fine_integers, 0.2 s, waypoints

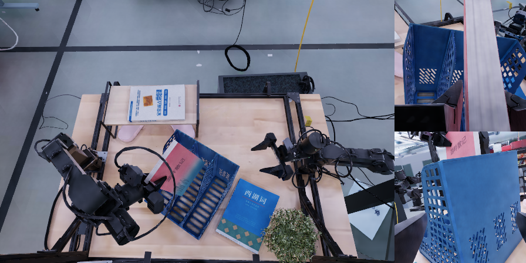R -35 -219 217, -23 97 9, 95 24 -19, 80. L -130 97 338, 57 -67 -48, -62 -73 28, 17. Camera -310 -36 1041, 42 4 -91, 2 -100 -3
-3465,-21905,21689,-10715,-11207,-9209,7980,-13042,9693,33765,22149,-6105,11239,1690

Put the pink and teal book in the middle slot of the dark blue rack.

-3444,-21901,21682,-10724,-11202,-9214,7980,-13275,8560,31515,22466,-6503,11419,0
